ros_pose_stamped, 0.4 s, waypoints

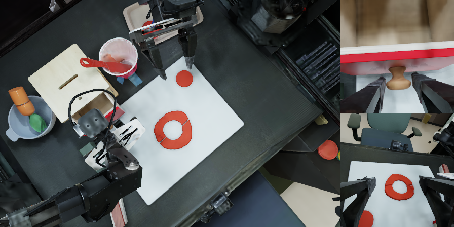R 11 -108 179, -86 30 -41, 19 94 29, 62. L 26 108 60, 65 0 -76, 1 -100 0, 24. Camera -110 11 693, 10 -9 -99, -63 -78 0
right_pose: {position: {x: 0.0112, y: -0.1077, z: 0.1788}, orientation: {x: -0.005, y: -0.839, z: -0.175, w: 0.515}}
right_gripper: {position: 0.0620}
left_pose: {position: {x: 0.0263, y: 0.1080, z: 0.0596}, orientation: {x: -0.939, y: -0.005, z: -0.345, w: 0.000}}
left_gripper: {position: 0.0243}

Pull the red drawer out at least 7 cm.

right_gripper: {position: 0.0624}
left_pose: {position: {x: -0.0003, y: 0.1078, z: 0.0597}, orientation: {x: -0.940, y: -0.007, z: -0.342, w: 0.004}}
left_gripper: {position: 0.0000}
